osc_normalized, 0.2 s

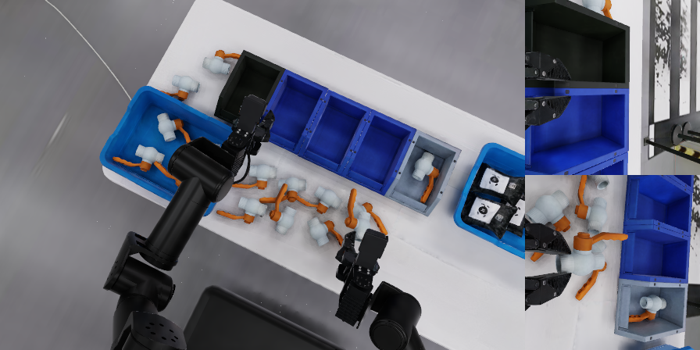R 403 -42 84, 58 7 -81, 12 -99 0, 29. L 587 308 70, 71 2 -71, 2 -100 0, 23. Camera 210 125 1410, 17 8 -98, 45 -89 0

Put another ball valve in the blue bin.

[0.236, 0.067, 0.157, -0.010, 0.111, -0.098, 1.00, 0.000, 0.000, 0.000, 0.000, 0.000, 0.000, 1.00]
